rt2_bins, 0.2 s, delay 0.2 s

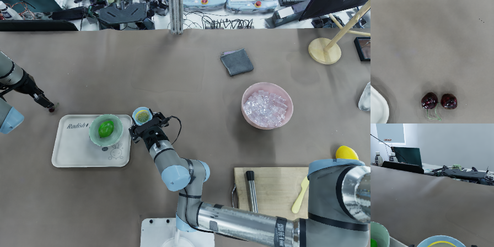R 492 126 96, 81 45 -37, 49 -87 1, 69. L 585 531 65, 0 0 -100, 73 69 0, 76. Camera 198 -31 823, 34 -1 -94, -2 -100 0

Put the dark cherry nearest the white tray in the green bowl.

0 113 103 150 128 146 114 44 128 128 128 128 128 128 34
